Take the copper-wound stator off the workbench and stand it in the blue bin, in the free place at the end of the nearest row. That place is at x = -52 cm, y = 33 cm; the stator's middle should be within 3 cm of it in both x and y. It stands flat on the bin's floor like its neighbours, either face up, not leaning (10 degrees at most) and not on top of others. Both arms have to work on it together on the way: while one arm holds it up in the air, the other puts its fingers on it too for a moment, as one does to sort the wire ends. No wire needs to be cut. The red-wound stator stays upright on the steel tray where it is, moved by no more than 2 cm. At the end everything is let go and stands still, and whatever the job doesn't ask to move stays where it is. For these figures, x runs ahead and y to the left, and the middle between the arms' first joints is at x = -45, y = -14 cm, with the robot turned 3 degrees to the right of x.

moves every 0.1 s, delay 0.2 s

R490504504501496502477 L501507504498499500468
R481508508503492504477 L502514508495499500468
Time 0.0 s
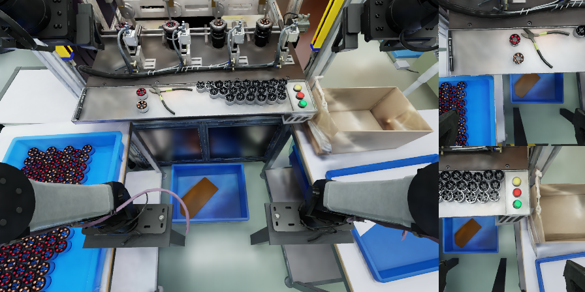C562 R568565342499588547600499503090 L431564342499589546600499505090

R461516517505487506487 L503529516492498499484
R443519524507483508500 L504542523489497499500
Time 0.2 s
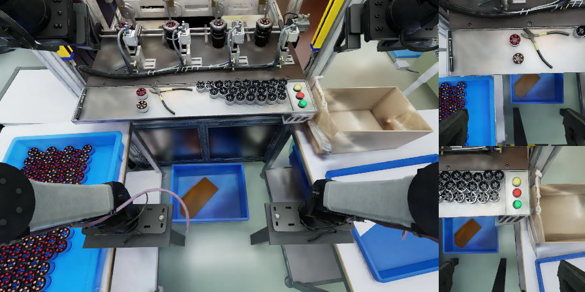C562 R567566342498588547600500505068 L431565342499589546600499505058

R431519530510480511500 L504550527487496499500
R429518534512480513500 L503550529487495499500
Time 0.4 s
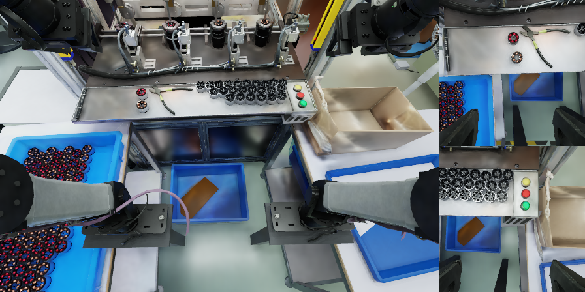C562 R559571345491588546599502515068 L432571345500592540600498505058

R429517537514479515500 L502549528487494500500
R428517539514477516500 L502549527486493500500
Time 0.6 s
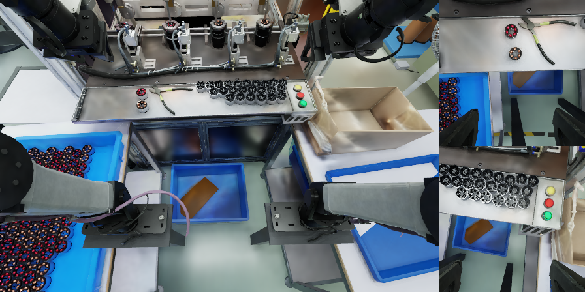C562 R548575348481586547596506526068 L433580350500595532600498506058

R426518540514475517500 L503551524486493500500
R424517540515474517500 L503552523485494500500
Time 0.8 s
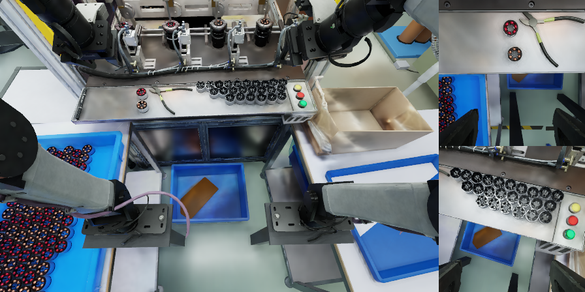C562 R537580353471582548592511538068 L434588355500597525600498508058

R423516539516472517500 L502550522486494500500
R422513538517471517500 L502549521487494500500
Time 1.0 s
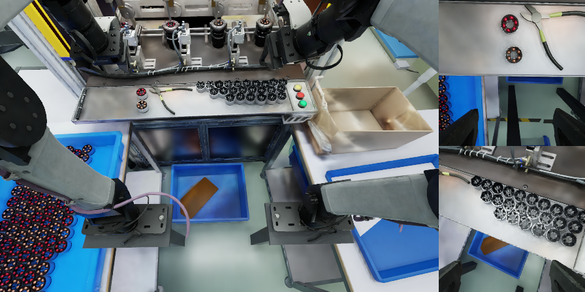C562 R527585358459578547586516548068 L434597358500599516599498511058

R423512536517472517500 L502546519489495501500
R424511533516472517500 L502545516490495501500
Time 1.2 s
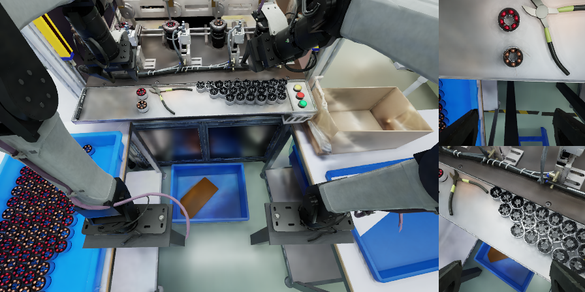C562 R516590364448573545578519560068 L435607361500600508599499513058

R434508527515474516500 L502539512492496501500
R443503523515475515500 L501534508494497501500
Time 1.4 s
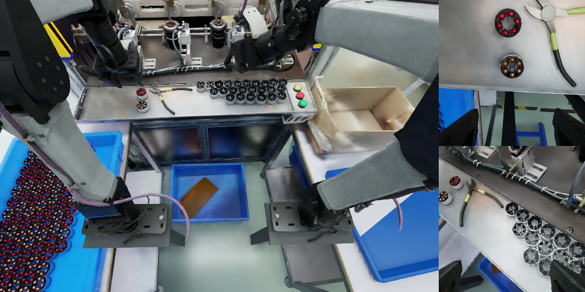C562 R505594369437567541568521571068 L435615364500600502599499515058

R459490518515478514500 L500522504497498501500
R469481513515480513500 L500513502
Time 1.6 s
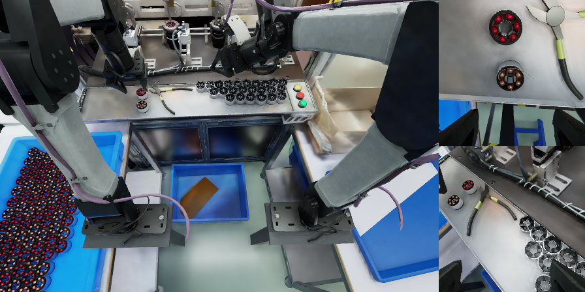C562 R497600372430562535559523578068 L436621366500600499599500516058

R480480507512486510500 L500508498
R486484503508490507500 L501508494496499501500
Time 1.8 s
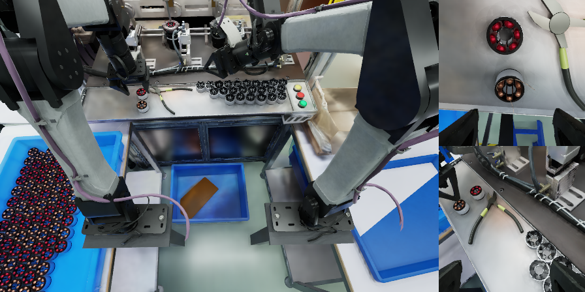C562 R493600374424557532551521584068 L435622368500600501599500516058

R491489502505493505500 L501508492495499501500
R493492502503495503500 L501508491495499501500
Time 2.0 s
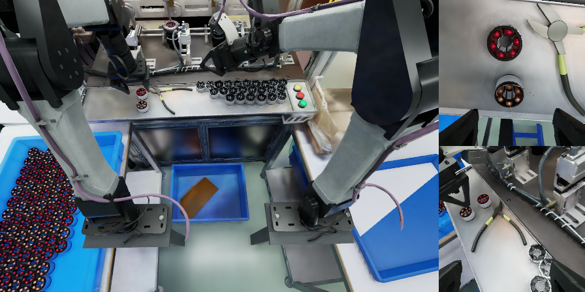C562 R491598374421553531546519587068 L435622369500600502599500517058

R494494502503496503500 L501508490494499500500
R494494502502497502500 L501508490494499500500
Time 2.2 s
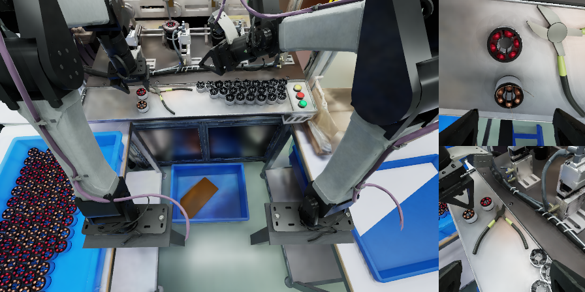C562 R490597374420552530545519588068 L435622369500600502599500517058

R495496501502497502500 L501506491495499500500
R497497501 L501504492496500500500
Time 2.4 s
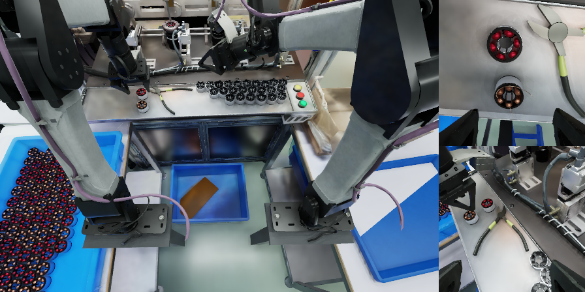C562 R490596375419551529543518588068 L435623368500600501598500517058

L500501494
L500500496
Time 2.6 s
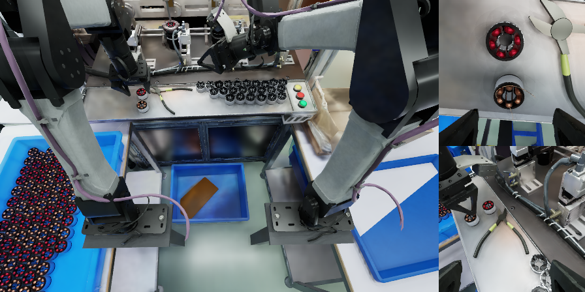C562 R489596375418550529542518589068 L436624367500600499598500518058

L500500498
hold
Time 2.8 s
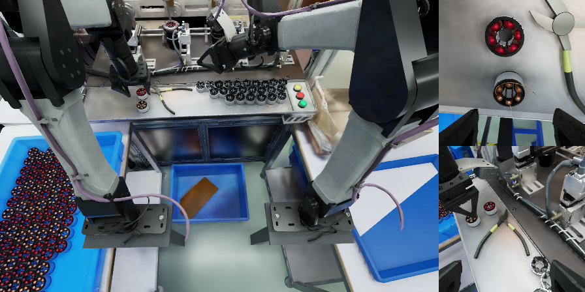C562 R489596375418549528541517589068 L436624367500600498598500518058

hold
hold
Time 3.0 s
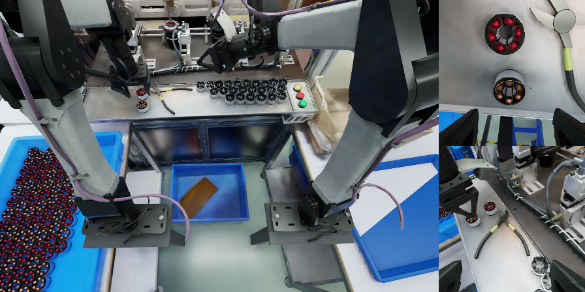C562 R489595375418549528541517589068 L436624366500600497598501518058

hold
L498506498
L496512495
L496521496
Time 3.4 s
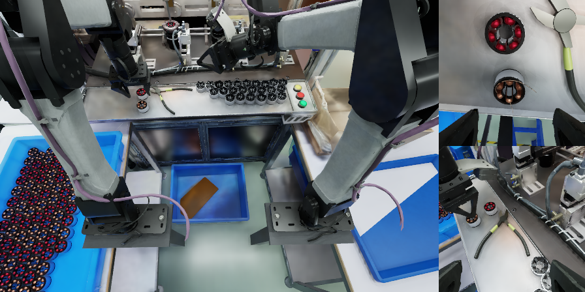C562 R489596375418549528541517589068 L436625366500600497598501518058

L496524501
L496524507504500501500
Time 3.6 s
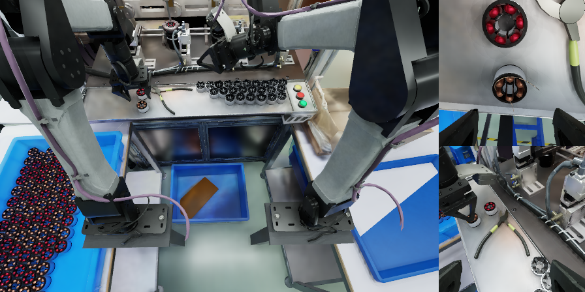C562 R489596375418549528541517589068 L436628363500600494598501517058

L496524510504500501500
L496518511505500501500
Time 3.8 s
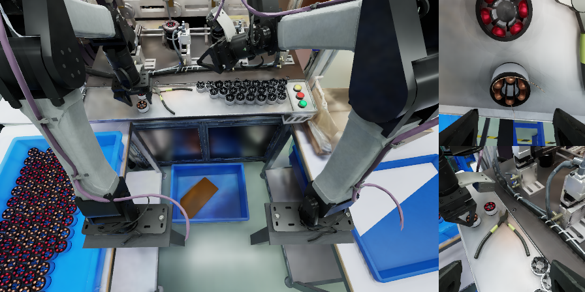C562 R489596375418549528541517589068 L436632362500600493598501517058

L496511511505500501500
L496504510505500500500
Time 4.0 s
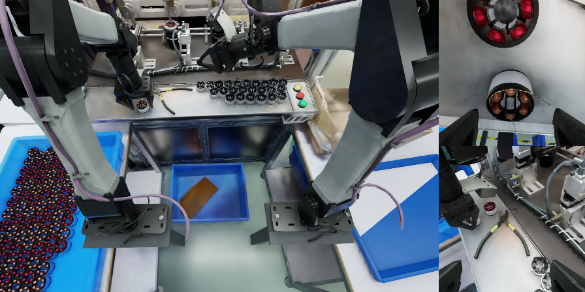C562 R489596375418549528541517589068 L436636362500600493598501517058

L496501509504500500500
L497500507503500500500
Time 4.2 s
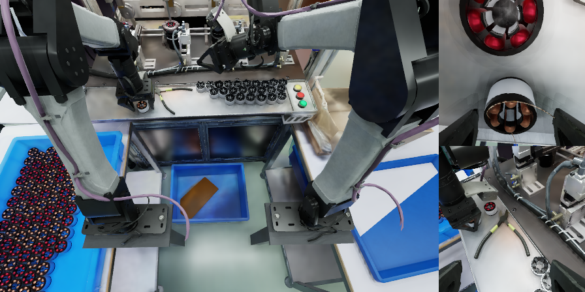C562 R489596375418549528541517589068 L436637363500600495598501517058

L497500506
L497500505
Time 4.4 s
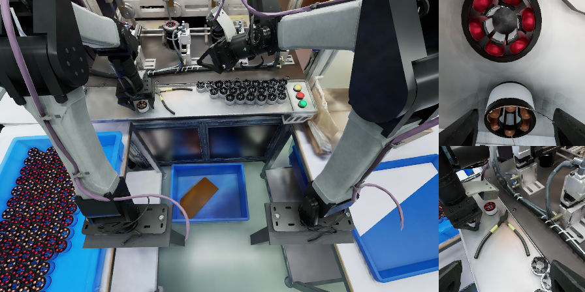C562 R489596375418549528541517589068 L436637363500600495598501517058

L497500505
L497500505
L497500504
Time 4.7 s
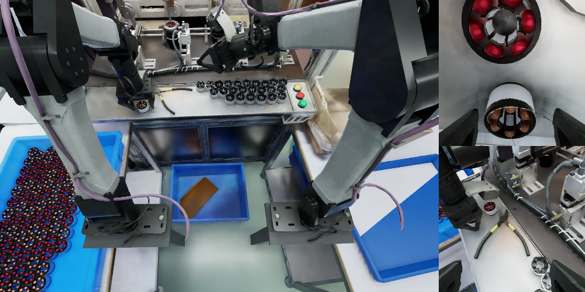C562 R489596375418549528541517589068 L436637364500600496598501518058

L499500503
L500499502
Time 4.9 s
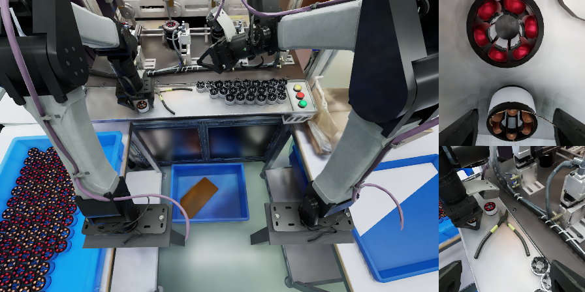C562 R489596375418549528541517589068 L435637364500600496598501518058

L501499502
hold
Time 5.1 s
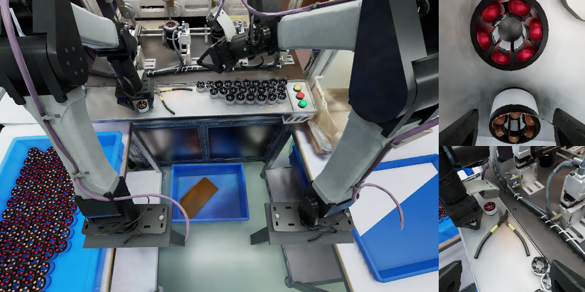C562 R489596375418549528541517589068 L435637364500600497598501518058

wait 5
R496502499501497502500 L500499501500500500467
R493503499502493503500 L500499501501500500467
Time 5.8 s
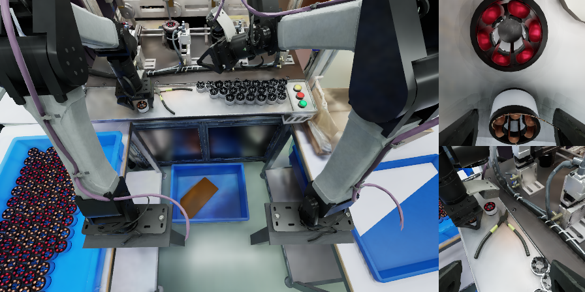C562 R489596375418549528541517589068 L435637364500600497598501518058

R483507496504488506500 L500499501500500500482
R474508493506483508500 L501499500500500500492
